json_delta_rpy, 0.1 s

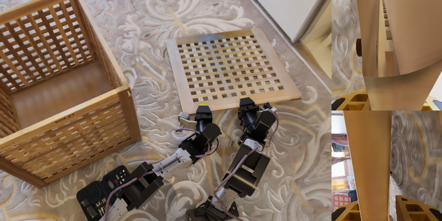R 389 -459 140, 97 -4 -26, -26 0 -97, 16. L 394 -292 142, 94 -28 -21, 22 0 98, 17. Camera -83 -23 1293, 40 -9 -91, -23 -97 0

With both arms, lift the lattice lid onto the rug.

{"right": {"position": {"x": 0.1, "y": 0.5, "z": -2.6}, "rotation": {"roll": 0.0, "pitch": 0.1, "yaw": 0.1}, "grip": 0.00}, "left": {"position": {"x": 0.0, "y": 0.0, "z": -2.4}, "rotation": {"roll": 0.3, "pitch": 0.1, "yaw": 0.1}, "grip": 0.00}}
